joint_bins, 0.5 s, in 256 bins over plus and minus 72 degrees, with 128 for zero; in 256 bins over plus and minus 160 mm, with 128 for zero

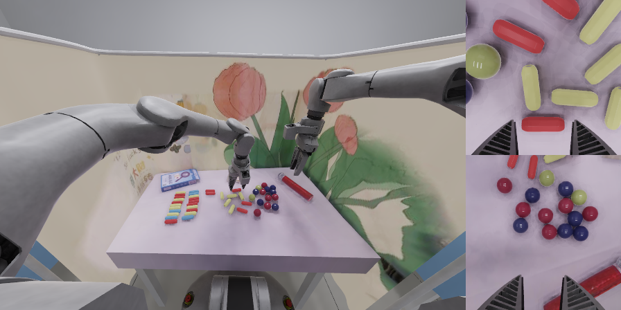R joints 45 -45 -118 -82 29 -31 78, 431 -245 205, 0 8 -100, 100 0 0, 41. L joints -25 5 121 -55 2 -21 -60, 488 16 40, 23 6 -97, -27 96 0, 60. Base. Camera -122 25 579, 88 2 -48, 3 -100 1

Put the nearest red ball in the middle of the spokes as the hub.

135 132 117 114 137 122 113 90 113 156 133 102 132 115 133 127 128 128 128
